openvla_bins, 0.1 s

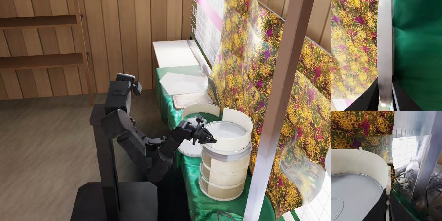R 234 143 1544, 88 32 -34, -46 50 -73, 2. L 76 223 2130, 100 -4 5, 0 82 57, 17. Base. Camera 1397, 0 -83 -56

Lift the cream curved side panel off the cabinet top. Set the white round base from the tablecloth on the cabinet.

128 128 128 128 128 128 0 128 128 128 127 128 128 0 128 128 128
